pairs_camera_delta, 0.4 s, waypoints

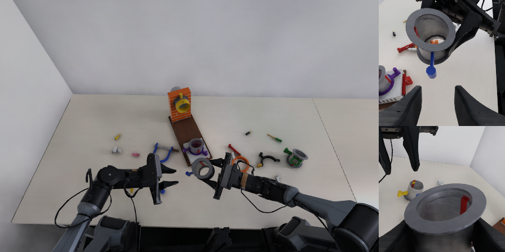R 52 158 760, -91 -19 37, 32 -89 33, 56. L -55 175 725, 81 11 58, 20 87 -45, 33. Camera 929, 0 -57 -82

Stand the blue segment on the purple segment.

R: position x=-1 y=+9 z=-6 rotation rx=+1.1 ry=-1.7 rz=-1.6 grip=-11 | L: position x=+0 y=+0 z=+0 grip=+1
